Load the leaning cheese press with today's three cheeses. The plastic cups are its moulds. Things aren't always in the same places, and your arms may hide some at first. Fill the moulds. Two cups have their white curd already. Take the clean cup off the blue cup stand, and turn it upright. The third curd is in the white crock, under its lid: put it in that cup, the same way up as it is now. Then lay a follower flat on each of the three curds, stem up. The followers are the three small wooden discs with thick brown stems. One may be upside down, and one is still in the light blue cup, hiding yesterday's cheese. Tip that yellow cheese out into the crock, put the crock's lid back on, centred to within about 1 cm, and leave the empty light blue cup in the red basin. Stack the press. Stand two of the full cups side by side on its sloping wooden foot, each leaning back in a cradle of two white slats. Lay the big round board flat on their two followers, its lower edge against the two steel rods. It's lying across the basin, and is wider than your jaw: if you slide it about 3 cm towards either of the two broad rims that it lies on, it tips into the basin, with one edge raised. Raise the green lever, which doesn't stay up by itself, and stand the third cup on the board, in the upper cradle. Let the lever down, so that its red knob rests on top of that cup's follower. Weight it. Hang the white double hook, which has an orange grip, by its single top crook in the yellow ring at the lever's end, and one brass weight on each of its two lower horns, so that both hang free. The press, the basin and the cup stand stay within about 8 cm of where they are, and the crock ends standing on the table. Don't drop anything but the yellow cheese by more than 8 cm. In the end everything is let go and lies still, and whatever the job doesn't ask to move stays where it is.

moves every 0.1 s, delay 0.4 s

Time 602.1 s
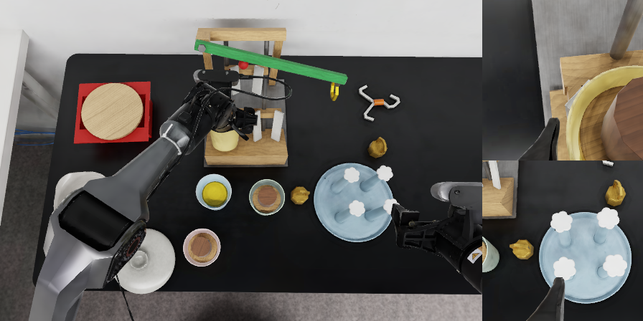C574 R571644273495583556600506501082 L491693329509596526599494488085

R464525500504489505500 L493472488
R463525498503489505500 L491473486497500501500
R463524497503489504500 L489475484496500502500
R463523495503489504505 L484477481497500501500
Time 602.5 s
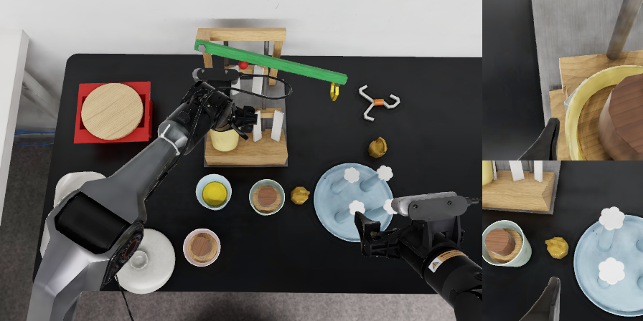C574 R561651274483579559599511513087 L491691329510596527599494487085

R462522495503489504505 L478478478497499501500
R462521494504488503500 L475478477
R461520493504489503500 L472478478
R461520492504489502500 L468479477
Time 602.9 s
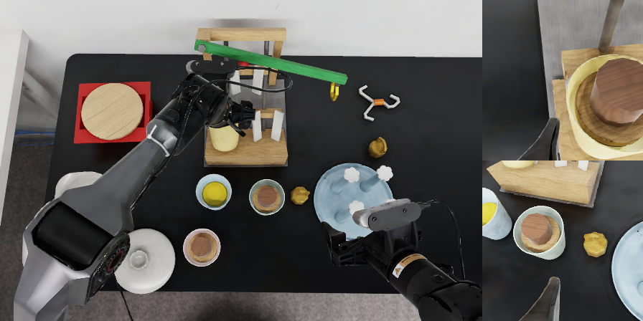C574 R547661273470576557595516528089 L489679327510595528599493488085

R461518492504490502500 L466481476
R462517491505490501500 L465482476500499499500
R462517491506490501500 L466482476
R462517490507490501500 L466482477501499499500
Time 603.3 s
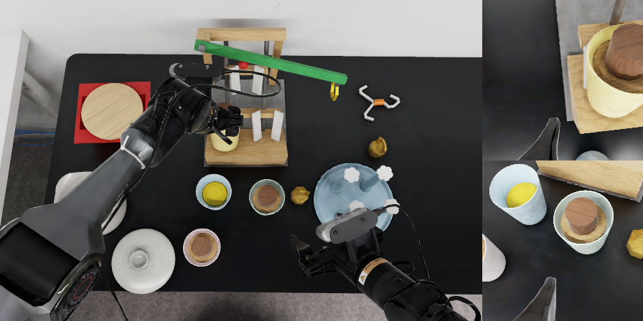C574 R534669270461575554589517542092 L483671320509596527599494488085

R462517490507491501500 L466482477502499499500
R462516490508493501500 L465483476502499499500
R460514491508494502500 L466484476502498499500
R460513492510494502500 L466484476502498499500
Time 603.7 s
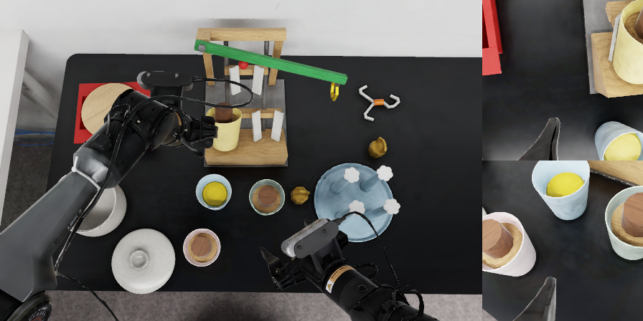C574 R521675267454572551583516553092 L472663312509596528599494488085

R460514491511494502500 L465485476503498499500
R460515490511494502500 L465485476503498499500
R461517491511496503500 L465486476503497500500
R462518493512497503500 L466486476504497500500
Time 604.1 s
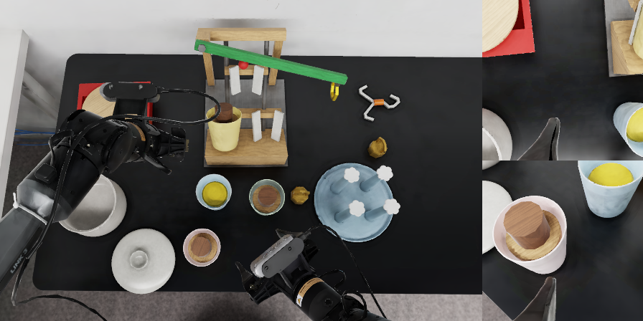C574 R509682263449569551578511562092 L461656304510594531599493490085

R463518494512497504500 L465487475504497500500
R476510497508498503500 L465487475504497501500
R487503499505499502500 L465487475505496501500
R495498501 L466488474504496501500
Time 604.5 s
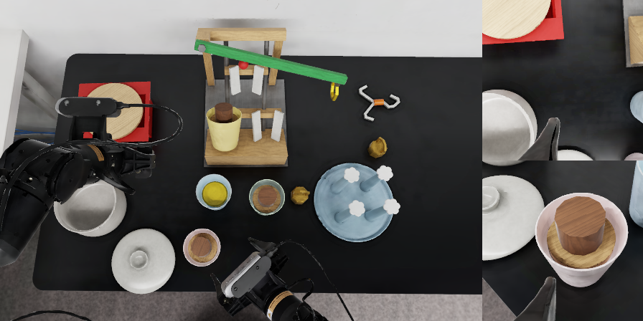C574 R498688260446564554573505568092 L451651298510593536599493492085

R497497501 L466489472504495502500
R497497501 L466490471504495503500
R497497501 L469491471503495503500
R497497501 L477495478501497502500
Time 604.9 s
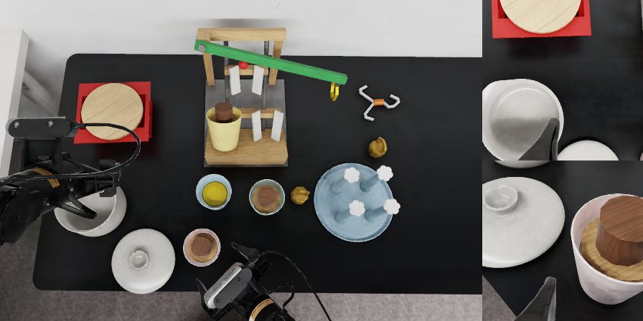C574 R490693258443559558571500570092 L438644289507589544600494496085

R497497501 L482498480501497502500
R497497501 L485500482500497502500
R497498501 L486501482500497502500
R499499500 L487501484500497502500
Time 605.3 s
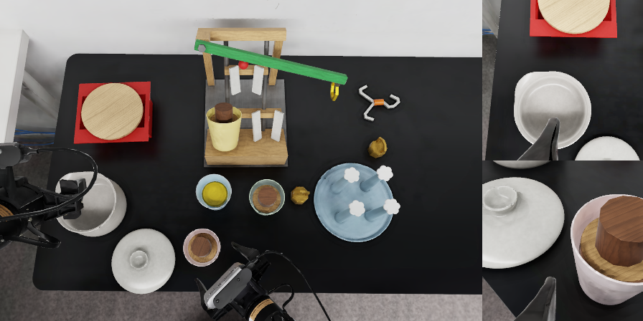C574 R490693258443559558572500570092 L428639283503586551600497501085

R499499500 L489502486
L491502488499498501500
L492503489
L493503489498499501500
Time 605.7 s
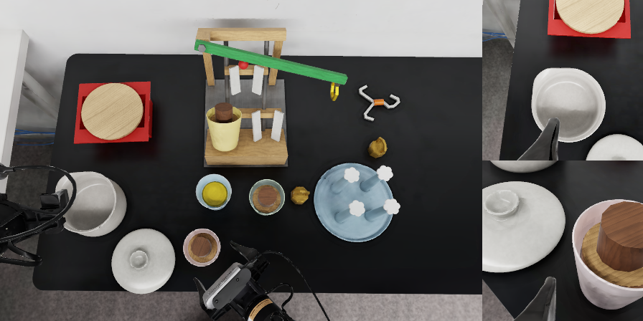C574 R489693258443557559571499570092 L423637277499584555600499504085

L494504490498499501500
L495504490
L496504492
L498505494
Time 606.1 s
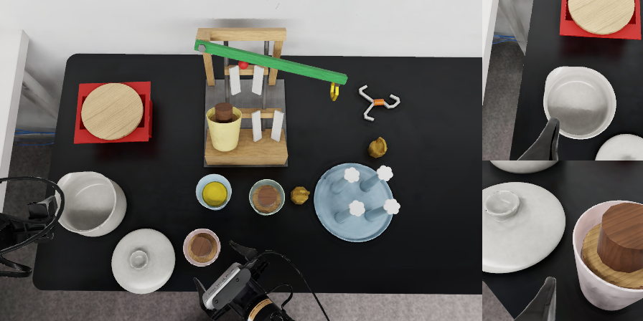C574 R489693258443557559571499570092 L419635274496582557600501506085

L500505496
L501505496
L501505496
L501505496
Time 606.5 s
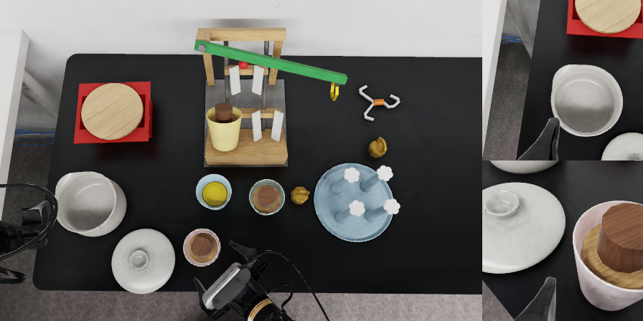C574 R489693258443557559571499570092 L418635273494582557600502507085

L501505496
L501505496
L501505497
L500503498
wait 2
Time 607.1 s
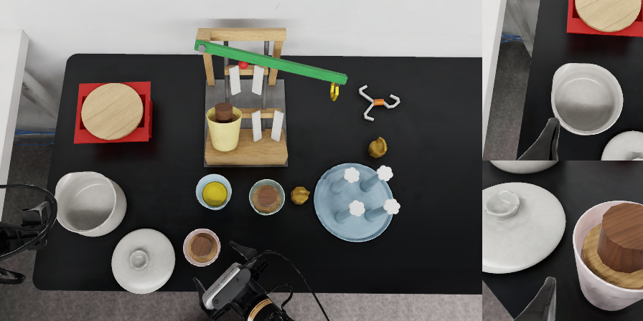C574 R489693258443557559571499570092 L418635272494582556600502507085

hold
hold
R495506506
R489511511
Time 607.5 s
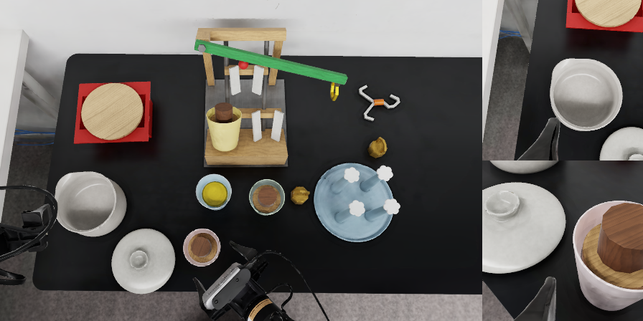C574 R489693258443557559571499570092 L418636272495583555600502507085

R491511510
R492512510
R493512510
R493512509
R495512507
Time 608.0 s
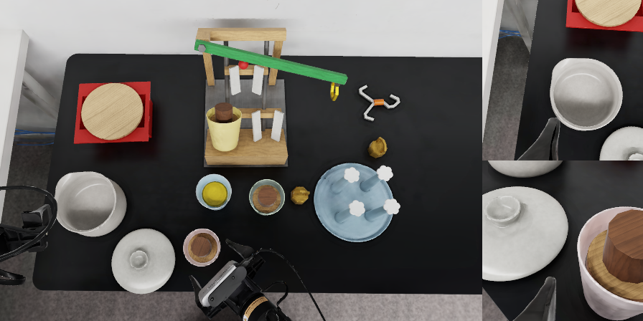C574 R487693259442556559571500570092 L418636272495583555600502507085

R496512506
R497511506
R498510505
R498510504
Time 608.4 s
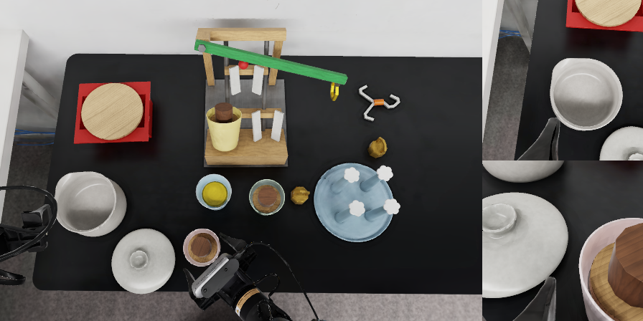C574 R483696263442556560572500570092 L418636272495583555600502507085

R497510504
R497510505
R499509504
R501507502
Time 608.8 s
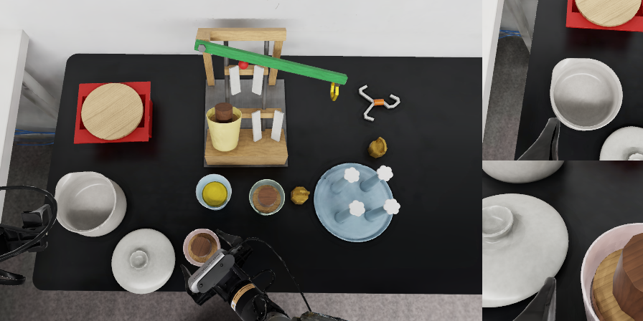C574 R481698265442556560572500570092 L418636272495583555600502507085

R502506500
R503506500
R502506500
R502506500
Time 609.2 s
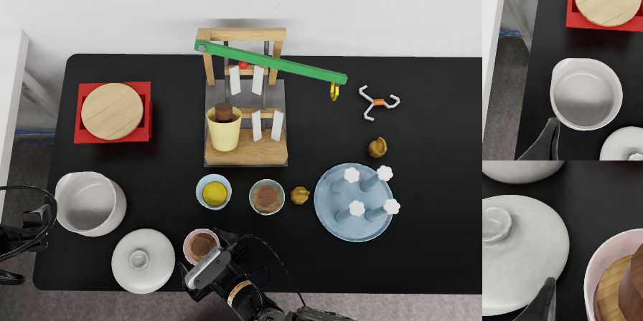C574 R480699266442556560572500570092 L418636272495583555600502507085

R502506500
R502505500
R502505500
R502504500
R502504500
R502504500
R502503500
R502503500
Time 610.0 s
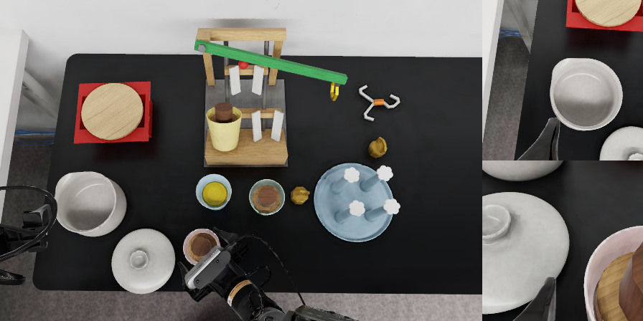C574 R480700266442556559571500570092 L418636272495583555600502507085

R502502500
R501502500
R501502500
R501502500
R502502500
R502502500
R501502500
R501502500
R501502500
R501502500
R501502500
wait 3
R501500500500500500468
R501500500500500501468
R501500500500500501480
R500500500500500500489
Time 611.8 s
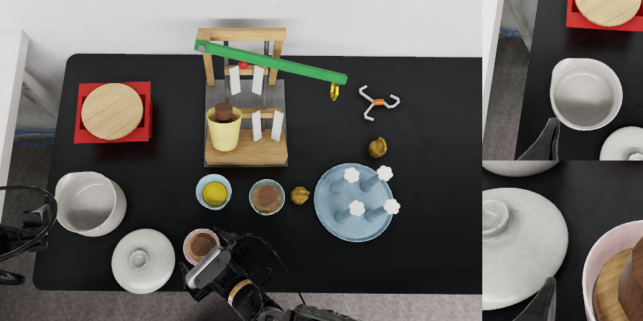C574 R480700266443557559571499570092 L418636272495583555600502507085

R501500499500500500489
R501500500500500500489
hold
hold
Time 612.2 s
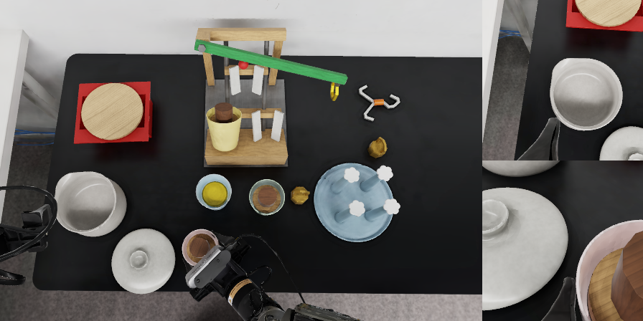C574 R480700266442557559571499570071 L418636272495583555600502507085

R503483501498501501490
R506466504496502501490
R515452509491504502490
R520443516487505504490
R528446521483507504490
R532451523481507502490
R533458527480509500490
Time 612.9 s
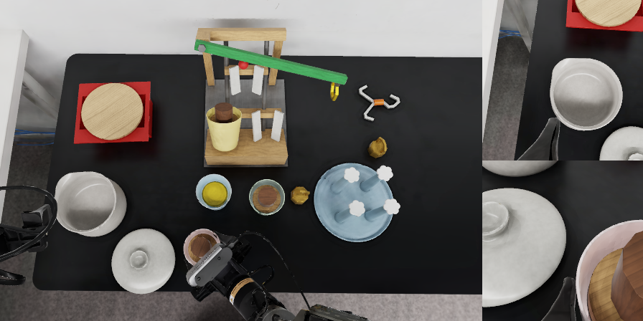C574 R482696266444560556572502570071 L418636272495583555600502507085

R533462532480510498490
R525468537485510498490
R519473539489509497490
R516477539492509496490
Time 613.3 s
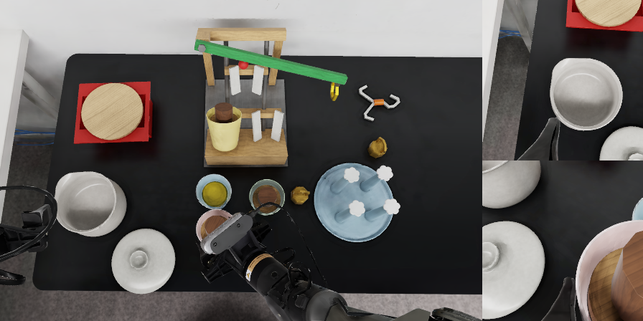C574 R491681273447570548577517561071 L418636272495583555600502507085

R510482527495507497490
R510488529497507497490
R511492534496508496490
R513492541495509495490
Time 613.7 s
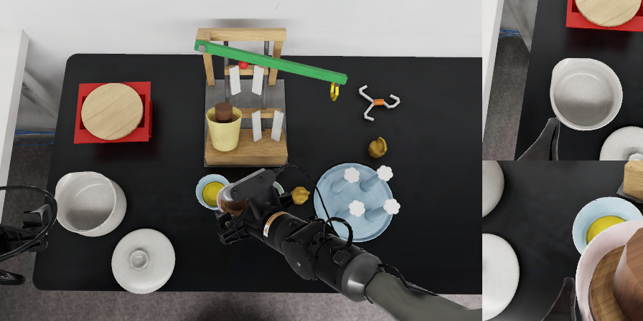C574 R501673284455581539584524548071 L418636272495583555600502507085

R509491533497507497490
R509493533498507497490
R509496535498508497490
R511498542498509496490
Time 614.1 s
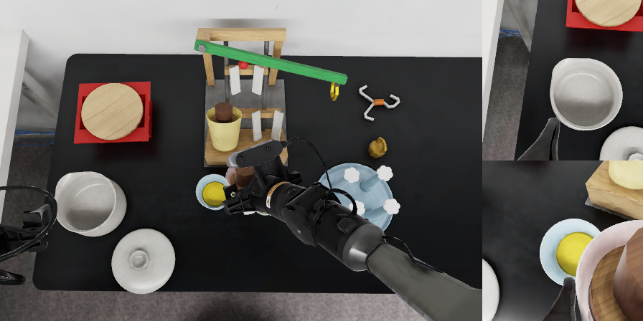C574 R505672294464586536589521539071 L418636272495583555600502507085

R509496533499508497490
R509499532499507497490
R509502534499508496490
R510504538499509496490
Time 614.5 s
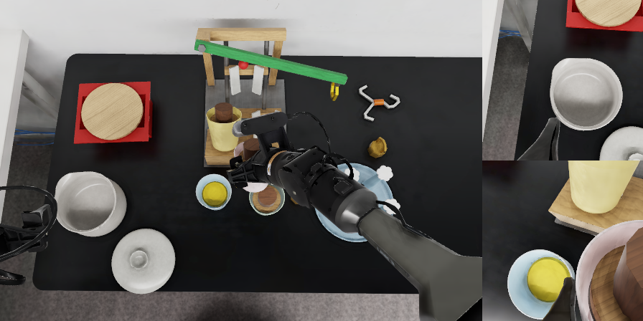C574 R509672305472589535593518531071 L418636272495583555600502507085

R509501531500507497490
R507502526501506498490
R505502522501505499490
R503502520502504499490
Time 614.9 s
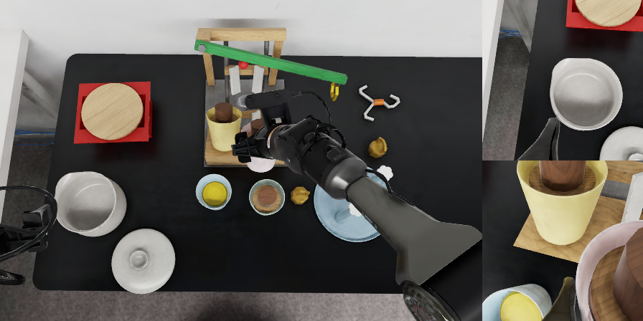C574 R513674314479592534596514524071 L418636272495583555600502507085

R503501518501504500490
R502499515502503500490
R501497513502503500490
R500496512502503500490
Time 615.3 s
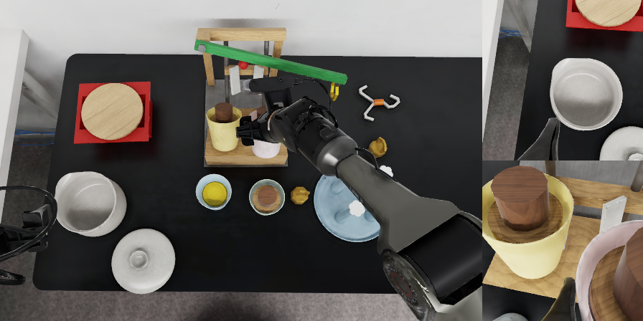C574 R516679323486593533598509516071 L418636272495583555600502507085

R500495512502502501490
R500495512502502501490
R501495511502502501490
R499493509
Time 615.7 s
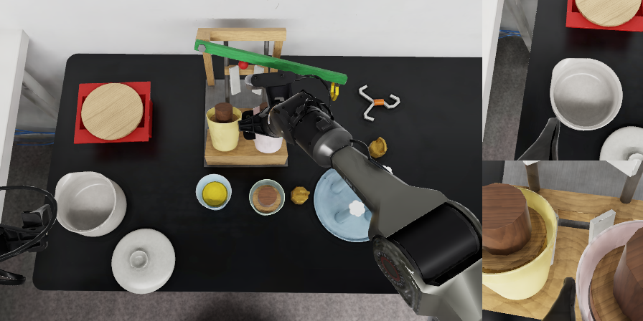C574 R518682326489594533599507513071 L418636272495583555600502507085

R498492507
R498490505
R498490505
R498490504
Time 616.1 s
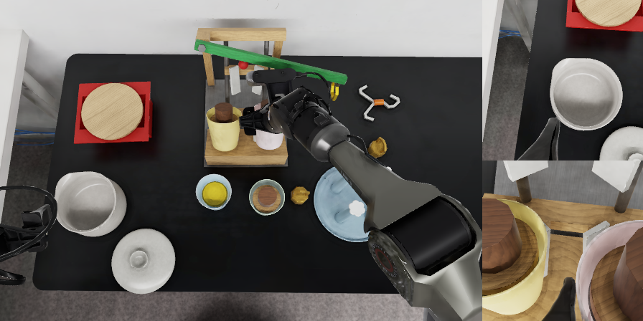C574 R519684329490594532599507512071 L418636272495583555600502507085

R498490504
R498490504
R498490504
R498490504
R498490504
R498491504
R498492503
R498494503
R499495502
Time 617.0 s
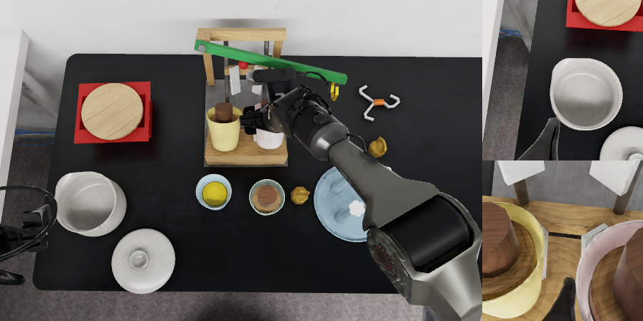C574 R519684329490594532599507511071 L418636272495583555600502507085

R499495502
R499496502
R499496502
R499496501
R499496501
R499496501
R499496501
R499496501
R499496501
R499496501
R499497501
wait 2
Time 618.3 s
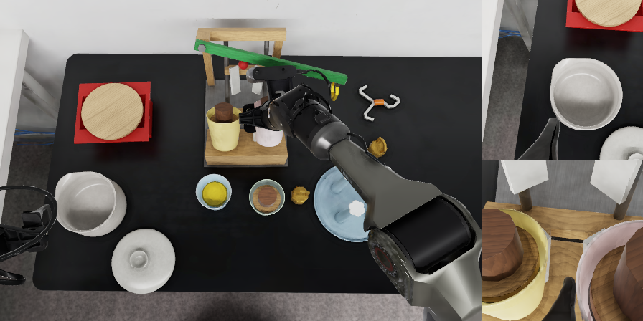C574 R519682330490594534599507511071 L418636272495583555600502507085

hold
R500507501
R500514501
R500515501
R500519501500500499490
R501520499
R501520498
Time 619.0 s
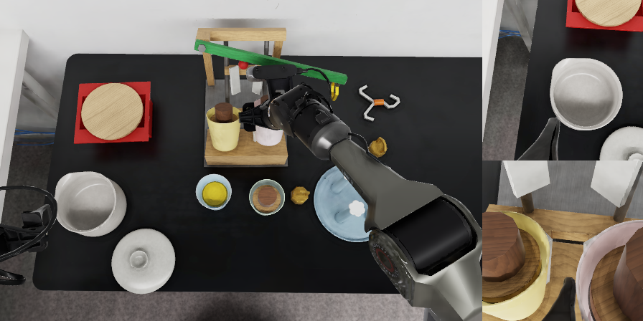C574 R518682330489593534599507511071 L418636272495583555600502507085

R500518498
R500517498
R500516498
R500517498
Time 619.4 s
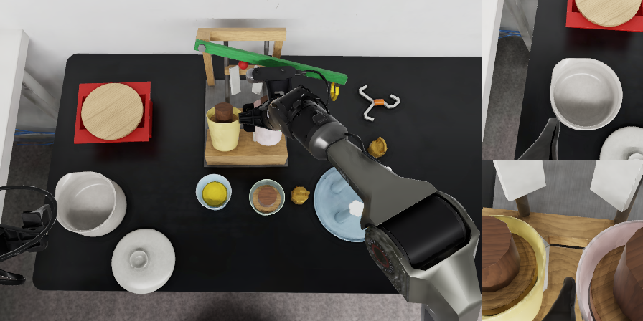C574 R519685331490593535599507511071 L418636272495583555600502507085

R500515498
R500513498
R500510497
R500509497
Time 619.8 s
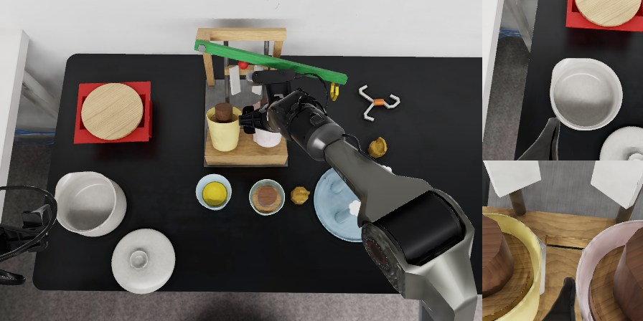C574 R519687331490593535599507511071 L418636272495583555600502507085

R500509497
R500509497
R500508497
R500507498
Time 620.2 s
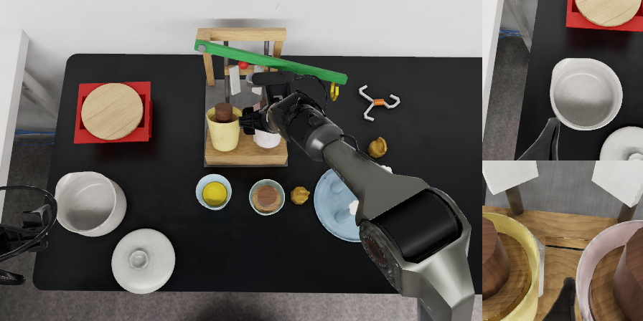C574 R519689331490593535599507511071 L418636272495583555600502507085

R500505498
R500503499
R500502499
R500502499
R500502499
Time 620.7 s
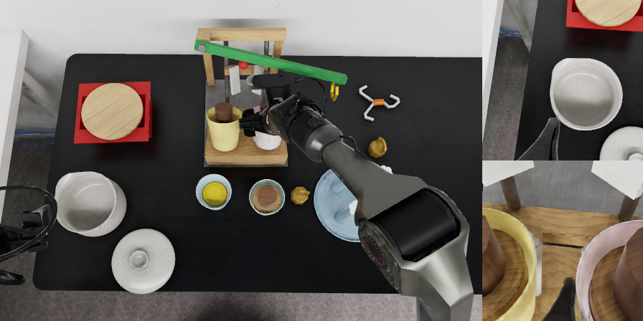C574 R519690331490593535599506511071 L418636272495583555600502507085

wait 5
R500501500500499499515 L501503514497500500500
R499500500500499499515 L502507529494501499500
R499500500500499500511 L503508540492501499500
L504509545493502499500
L505510546494502500500
